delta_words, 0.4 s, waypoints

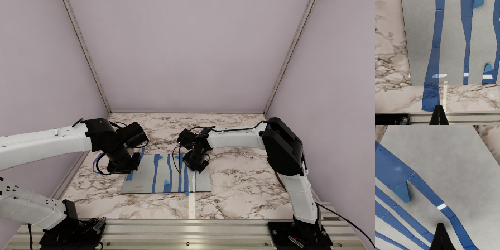R 32 623 413, -16 98 11, 74 19 -65, 0. L -214 518 333, 3 98 18, 100 -3 2, 1. Camera 647, 1 64 77, 100 -2 0

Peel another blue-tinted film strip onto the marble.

R right 11 down 27 near 8 tipnear 2 tipright 3 L left 65 up 8 near 3 tipaway 1 cw 10 tipleft 20 close 1
